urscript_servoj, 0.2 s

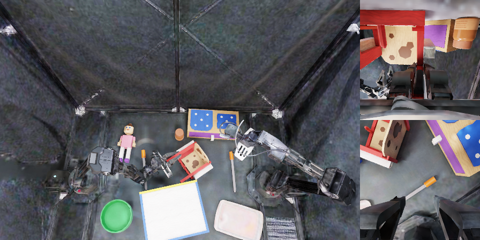R joints -33 -36 33 0 77 -1, 123 -281 222, 14 21 -97, 84 -55 0, 39. L joints 3 31 43 -32 -79 9, 134 -7 96, 56 -83 3, 83 56 -1, 12. Camera -231 -23 1260, 43 1 -90, 2 -100 0
servoj([-0.5755, -0.6313, 0.5802, -0.0036, 1.3481, -0.0098]) # right
rq_move(102) # right
servoj([0.0512, 0.5418, 0.7455, -0.5652, -1.3839, 0.1645]) # left
rq_move(209) # left

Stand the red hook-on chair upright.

rq_move(98) # right
servoj([0.0605, 0.5493, 0.7327, -0.5645, -1.3759, 0.1624]) # left
rq_move(255) # left
